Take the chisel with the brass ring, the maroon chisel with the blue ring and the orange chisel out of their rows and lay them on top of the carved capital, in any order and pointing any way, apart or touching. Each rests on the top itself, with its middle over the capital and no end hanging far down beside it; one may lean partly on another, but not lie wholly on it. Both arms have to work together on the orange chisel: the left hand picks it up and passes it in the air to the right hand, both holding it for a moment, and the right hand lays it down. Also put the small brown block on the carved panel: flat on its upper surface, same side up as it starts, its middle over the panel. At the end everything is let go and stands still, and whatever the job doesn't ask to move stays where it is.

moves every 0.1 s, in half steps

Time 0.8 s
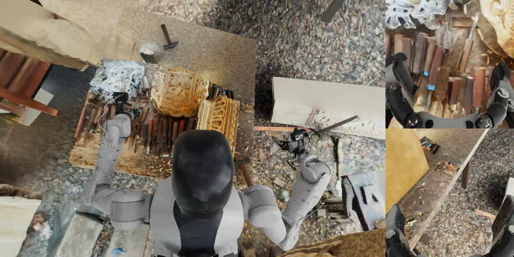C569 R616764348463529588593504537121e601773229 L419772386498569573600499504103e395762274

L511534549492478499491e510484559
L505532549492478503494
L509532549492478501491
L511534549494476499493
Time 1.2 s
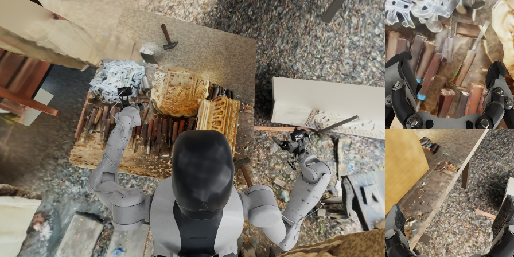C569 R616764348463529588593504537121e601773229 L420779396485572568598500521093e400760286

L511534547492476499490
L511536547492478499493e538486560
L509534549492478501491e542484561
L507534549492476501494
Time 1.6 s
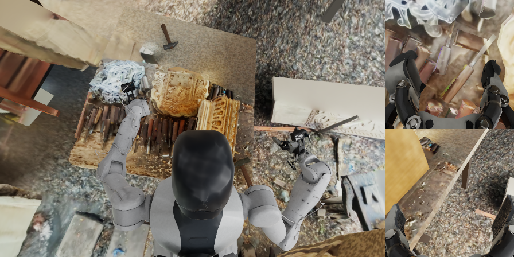C569 R616764348463529588593504537121e601773229 L421786406474576560593502538082e408758297

L511534549492476499491
L509534549492476501494
L507534547492476501491
L508532543492478501493
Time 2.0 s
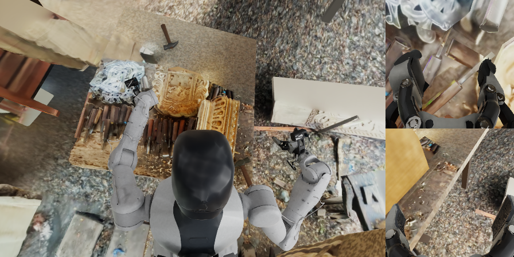C569 R616764348463529588593504537121e601773229 L422794415464579550585505553071e421755308

L505520527496486500500
L504518521498492500500e548496519
L500524520498494500500e551498515
L510530517496494498500
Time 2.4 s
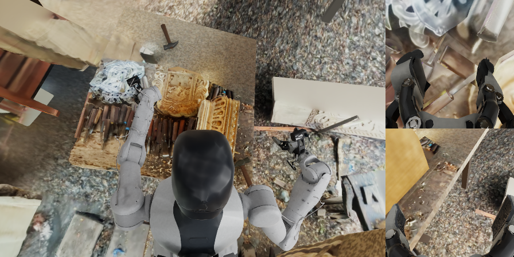C569 R616764348463529588593504537121e601773229 L423798420461579547582507558069e431753313

L505520513
L503514510
L501514508
L501512506
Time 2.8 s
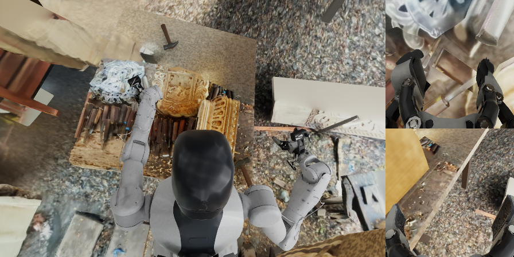C569 R616764348463529588593504537121e601773229 L423801422460579546581507559069e435751315

L503510506
L503510506e522498504
L503510506e524500502
L506512503
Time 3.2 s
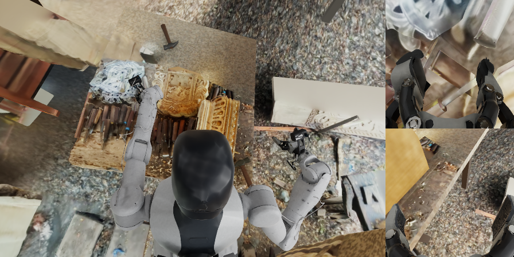C569 R616764348463529588593504537121e601773229 L423803423460579546581507559069e438751316

L502506500
hold
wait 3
L502512500
L502522500
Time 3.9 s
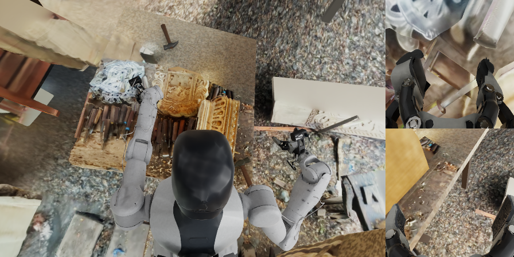C569 R616764348463529588593504537121e601773229 L424805423460579546581507559069e439750316

L502530498
L500530498
L502528498
L502524498
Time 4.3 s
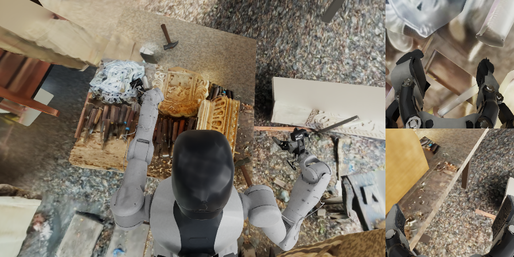C569 R616764348463529588593504537121e601773229 L424810423460579546581507559069e441750316

L502516498
L500510500
L505506494
L507506489
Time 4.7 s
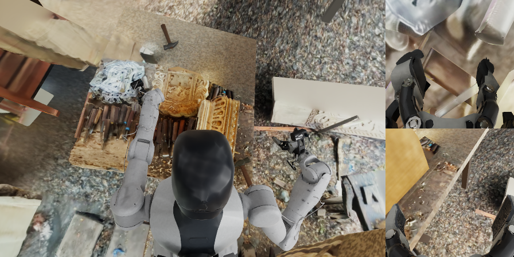C569 R616764348463529588593504537121e601773229 L425811423461579546581506558069e442751316

L505506486
L501506488
L501506488e509516489
L503506486e511518487
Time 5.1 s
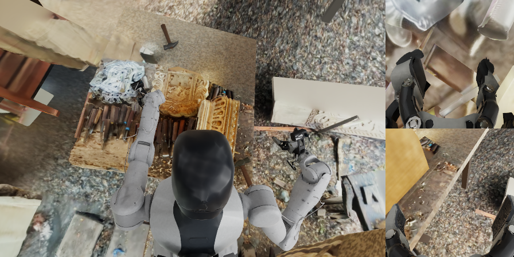C569 R616764348463529588593504537121e601773229 L425811421459579546581507558069e442754314

L513508487
L507506491
L503506494
L500506496
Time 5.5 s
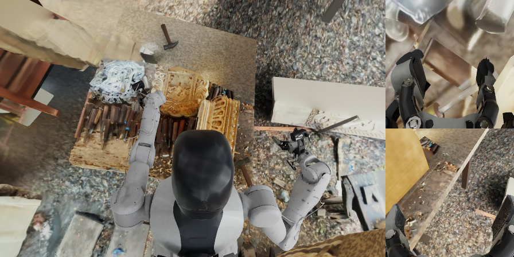C569 R616764348463529588593504537121e601773229 L426812420460579546581506558069e442755313

L498504496
L498504496498500500472
L498506496498500500472
L500506496498500500482
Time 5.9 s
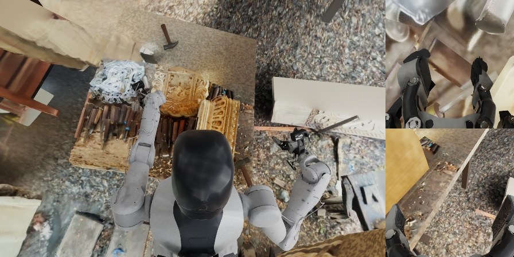C569 R616764348463529588593504537121e601773229 L426811421460579546581507558053e442755313

L500508496498500500488
L500508496498500500488
L500508496498500498488
L501508494
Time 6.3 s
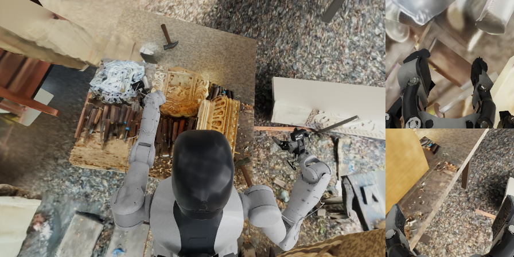C569 R616764348463529588593504537121e601773229 L426811421460579546581507558053e442755313

L501508494
L499508494
L498508496
L498508496
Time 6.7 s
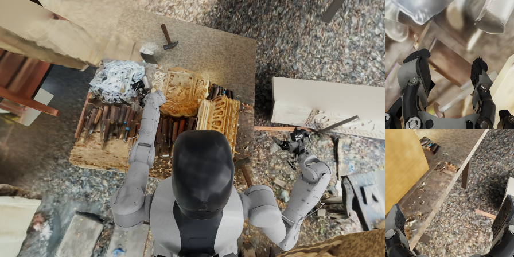C569 R616764348463529588593504537121e601773229 L426811421461579546581506558053e442755313

L498508496
L499508494
L499508494
L499508494
L498508496
L498508496
L498504498498508500490
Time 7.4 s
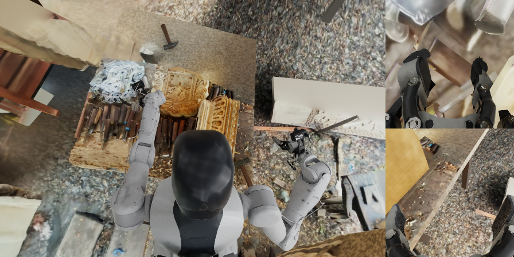C569 R616764348463529588593504537121e601773229 L426811421461580547582506557053e442755313

L500502502500518500490
L497496506500528500490
L497490510500534502490
L493478511500534502490
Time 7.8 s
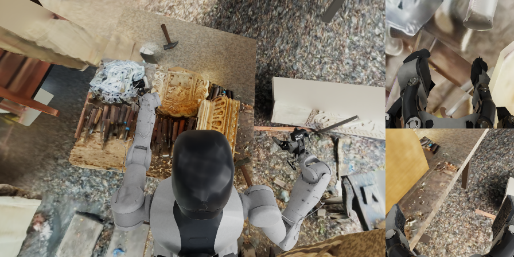C569 R616764348463529588593504537121e601773229 L427810422472580553592506538053e437758311

L495468512500530502490
L493438507502516502490
L498416502
L499420506
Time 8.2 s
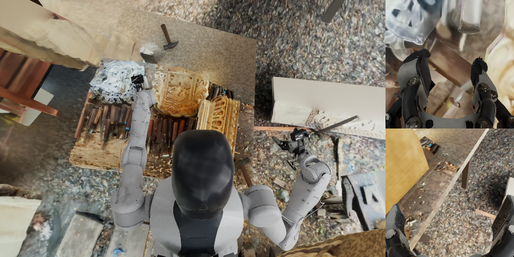C569 R616764348463529588593504537121e601773229 L427799423478580555596507529053e432757310

L497438508
L498468502
L498486502
L498496502
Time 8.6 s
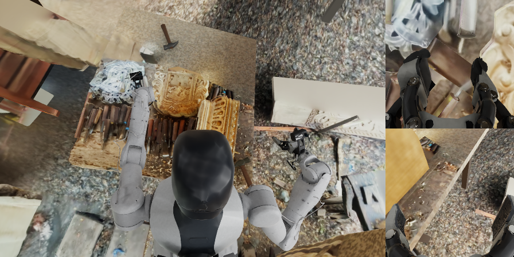C569 R616764348463529588593504537121e601773229 L427793423478580556596506529053e431756311

L496496502
L498496500
L498496502
L498496502
hold
L498496502
L498496500
L498496500
L498496500
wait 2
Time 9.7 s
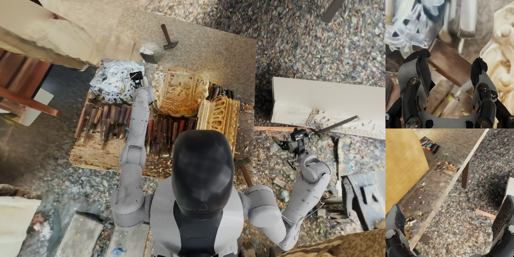C569 R616764348463529588593504537121e601773229 L427793424478580556596507529053e431756311

hold
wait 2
L516500500500504500490
L532500497500508500490
L551500497500512500490
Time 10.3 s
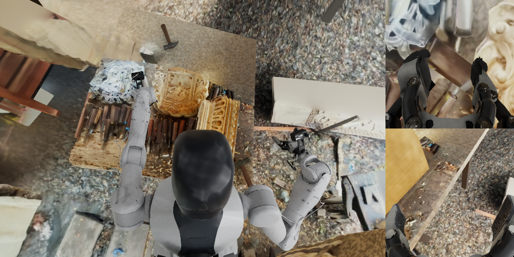C569 R616764348463529588593504537121e601773229 L430793423479579557596507526053e432757311

L559500496500516498490
L561498496500516498490
L559500496500514500490
L563500496500516500490
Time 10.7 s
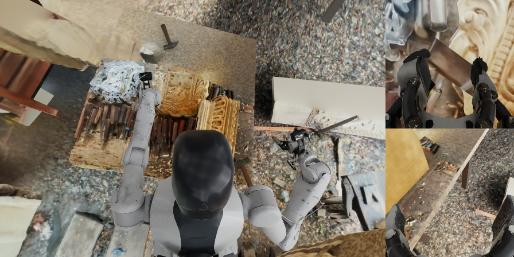C569 R616764348463529588593504537121e601773229 L441792422485579559598507516053e434758310

L563500494500516500490
L561498494500514500490
L561498496500516498490
L561498496500516498490
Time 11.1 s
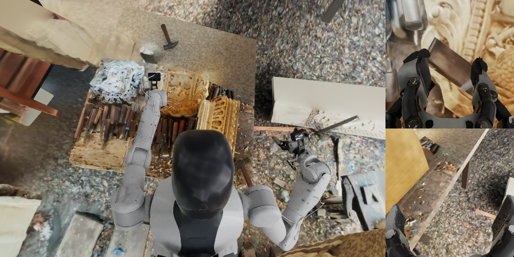C569 R616764348463529588593504537121e601773229 L452792421491579560600507506053e437759310

L561498496500514500490
L561498494500514500490
L555498496500514500490
L538498498500510498490e502494504
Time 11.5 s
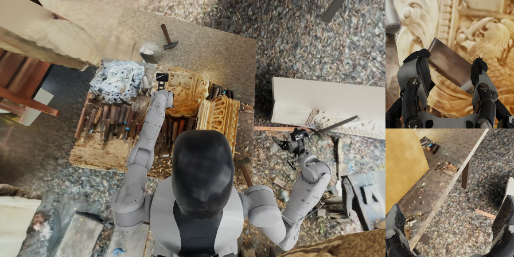C569 R616764348463529588593504537121e601773229 L463792420496580560600507497053e440759310

L532502499500508498490e500494504
L524500502500508502490
L524502500500508500490
L524500500500506498490
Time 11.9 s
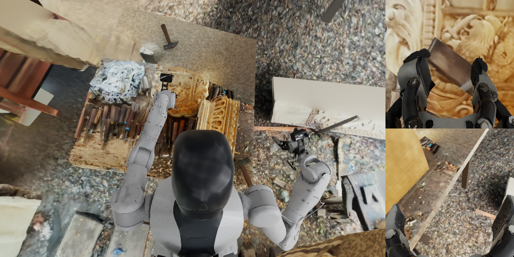C569 R616764348463529588593504537121e601773229 L467793420499580560599507492053e440759310

L516500500
L512506499
L508510501
L508514499
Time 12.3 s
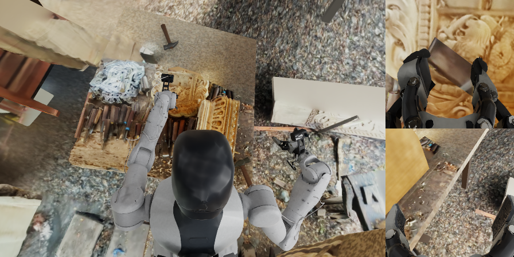C569 R616764348463529588593504537121e601773229 L468794420500580560599507492053e440759310

L508512499
L508512499
L508508499
L506504499
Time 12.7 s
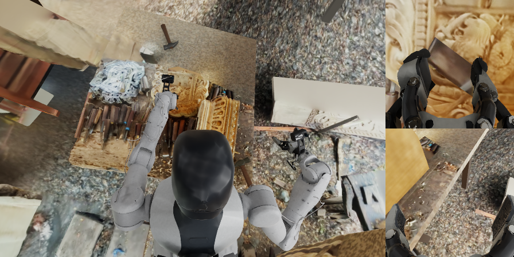C569 R616764348463529588593504537121e601774229 L469795420500580561599506492053e441759310

L506504499
L506504499
L504504498
L504504498
L504504498
L504504498
L504504498
L504504498
L504504498
L504504498
R488488503507494495500 L502504498500502500516
R475478508511488491500 L502504498500502500516
R461464512518482486493 L502504498500500500512
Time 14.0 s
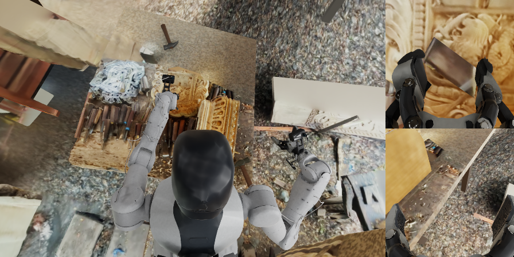C569 R612762349459526588590498543120e602774230 L469796420500579561599506491067e441760310

R452456513522478482493
R448452515524478482492e515496514 L498484496
R448454517524478482495e521494514 L497464492
R446458513524476480494 L486462478500500500500
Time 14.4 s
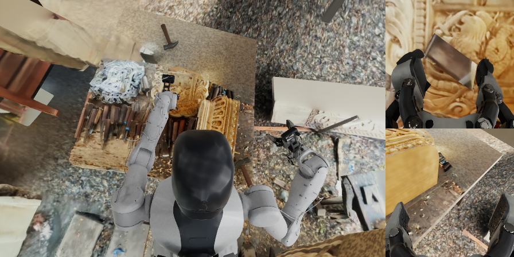C569 R602753351449517584581478554111e605773233 L469792418501580560599506491068e440760309

R446454513524476480495 L475468465500500500500
R448454515524476480494 L468488455498498498493
R446462513520476480495e564444501 L467496450498498498493
R447466511520476480494 L467500448496498498492e449518471
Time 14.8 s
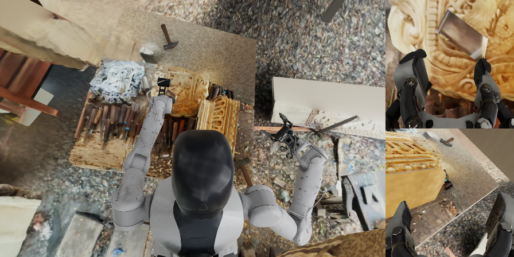C569 R591743354437511577567457561104e614766235 L464790409501581558600505491061e433764304

R446468513520476480495 L469500451496498498495e447512472
R448468515520478482494e539468530 L467500450498500500494
R448472513522478482500e535472534 L471504449498500500495
R446478513522478482494 L469504449498498500494
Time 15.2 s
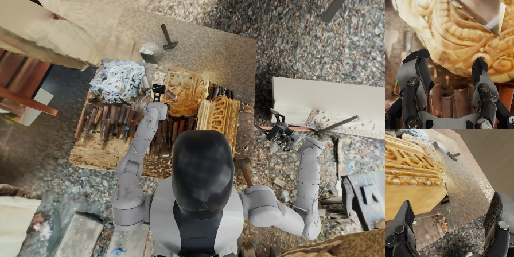C569 R581737357426509567549439562098e622759241 L458791398501583556600504492054e424767298

R446480515520478482500 L469504449498500498495e445504466
R446482517522478482494e536458538 L469506451498500498494e439498466
R446484517522478484500e545438535 L465508452498498502495
R442498512518478482494 L471512449496500500493
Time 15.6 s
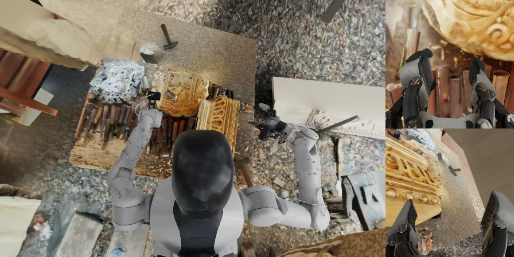C569 R570733360418508556532424557091e628751249 L452793388502584554600503492046e414768290

R442502514518480482500 L471512449496500498495
R442502514520480482494e536420544 L469512451498498498494e440484460
R444504514520480482500e538400546 L469512451e432476461
R444512512516478480495 L465512450498500502494
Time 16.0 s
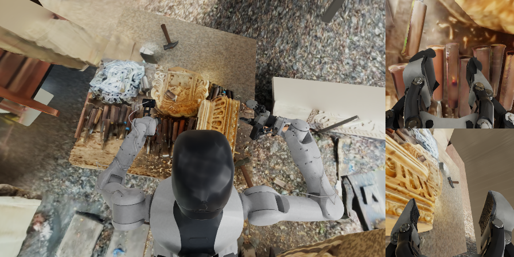C569 R558733363412510546515413548085e635734258 L446795378503585553600501493039e404766282

R448510513516480482500 L471514449496500500495
R471510509509488487500 L481506472
R465526507508488483500 L481508470498498500495e454468479
R453516511514484483500 L476508459e443458468
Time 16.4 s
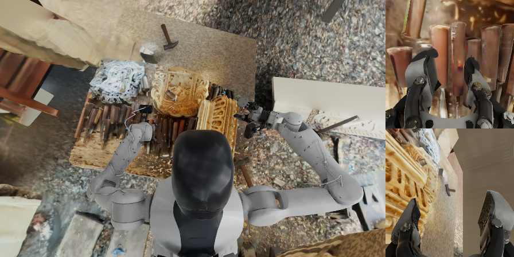C569 R549733365408514538502408538083e635706269 L442798370504586551600499494033e397763276

R440512512516478480493 L468510459498500504495
R442512514518478482493 L478512462
R442512514518480482492 L486504480
R442512514518480482500 L495500493e476474498
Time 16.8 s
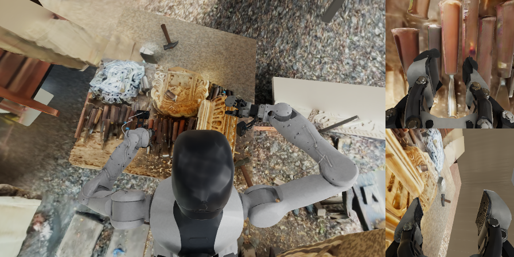C569 R538735368406522527485404524075e628693283 L439800364503587549600500494030e391759270

R442508514520480484495 L498494502e477470508
R446508513518480484500 L496494504
R467506507511488489500 L500496502
R473502507509490491495 L500496502
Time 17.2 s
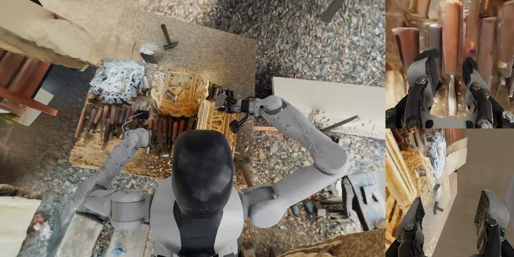C569 R529736370406528519474404511071e621688292 L438800364503587549600500494030e389756271

R471504509509490491500 L500494502e487480507
R469502507511490491500 L500496502e485476507
R477504506509492493500 L498494504
R485500507504494496500 L500496504
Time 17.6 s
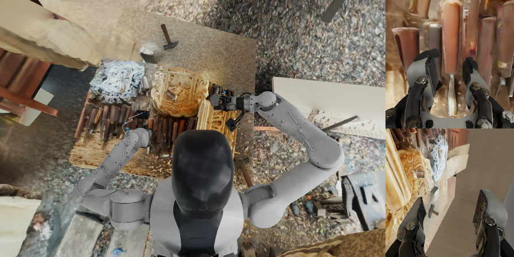C569 R524736372406532515468405504068e617686296 L438800364503587550600500494030e387754272

R487500505504496496500 L500496504
R488502503504496496500 L500496502
R488502503504496496500 L500496502e492486503
R490502503504496496500 L500496502e489484505
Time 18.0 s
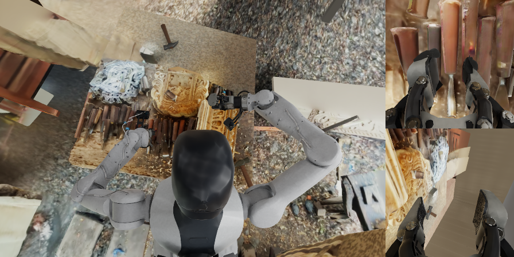C569 R522736372407534513466406500068e615685298 L438800364503587549600500494030e387753272

R488500503504494496500 L498494504
R488500503504494496500 L500496502
R494500503 L500496502
L500496502
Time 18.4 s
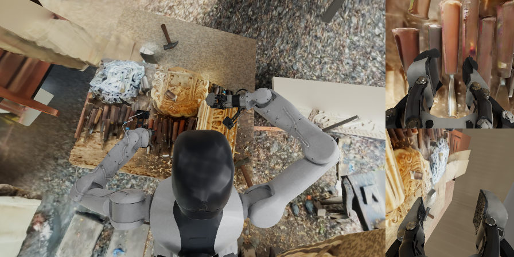C569 R520736373407535511464407497068e613685300 L438800364503587550600500494030e386752272

L500496502
L500496502
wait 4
L500514500
L502528500
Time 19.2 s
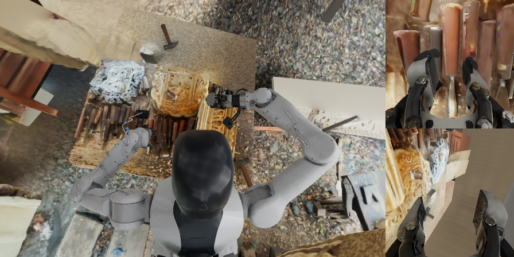C569 R520736373407535511464407497068e613685300 L438800365503586551600501494030e386752272

L502540496
L504540496
L502536496
L502534496
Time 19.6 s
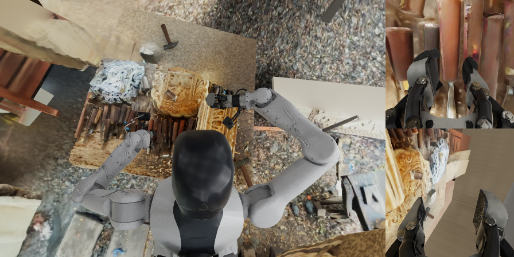C569 R520736373407535511464407497068e613685300 L439807364503586551600500494030e388754271

L500524496
L500518496
L502508498
L502506498
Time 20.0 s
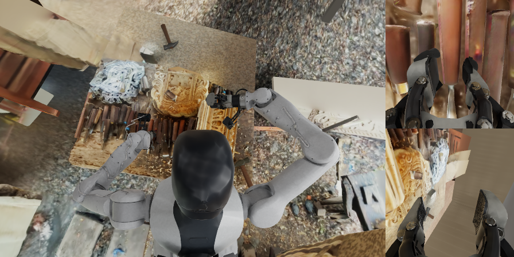C569 R520736373407535511464407497068e613685300 L438809364503586550600500494030e388755271

L502504498498500498471
L502504498498500498471
L502502500500500500481
L502502500500500500481
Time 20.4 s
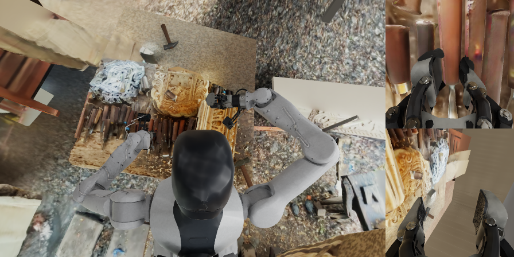C569 R520736373407535511464407497068e613685300 L439810364503587550600500494020e388755271

L502502498500500500481
L502488498
L502472498
L500450502
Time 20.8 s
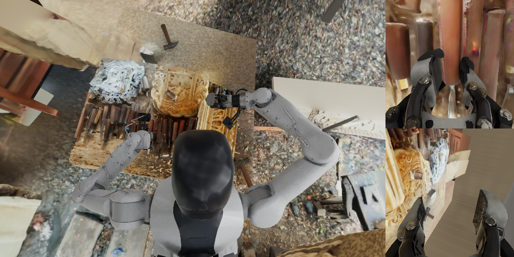C569 R520736373407535511464407497068e613685300 L439807363503587549600500494020e387754271

L497434506
L497442506
L499454506
L500476504
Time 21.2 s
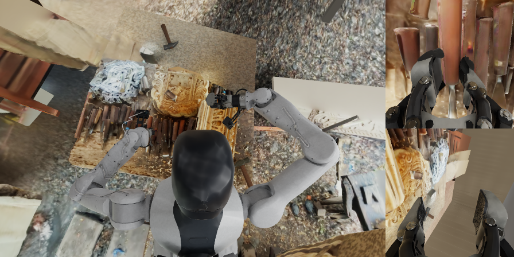C569 R520736373407535511464407497068e613685300 L439797364503587550600500494020e386751273

L500488504
hold
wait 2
L512486501500504498490
L528476501502508496490
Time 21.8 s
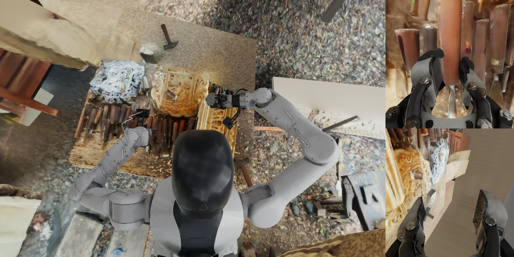C569 R520736373407535511464407497068e613685300 L440795364504587550600499492020e386751274

L554454505505516490490
L572442503505522488490
L580428506507524487490e504486537
L586426505507526487490e506482543
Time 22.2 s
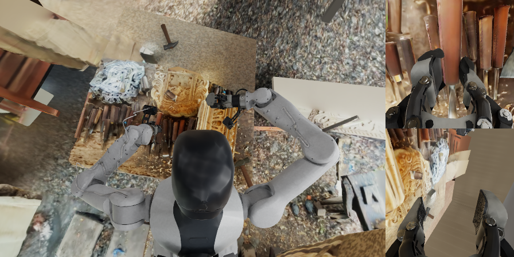C569 R520736373407535511464407497068e613685300 L455783364519584550597491477020e388750280

L584424507509526489490
L590424503507526487490
L592424501507526487490
L590424503507526487490e519478552
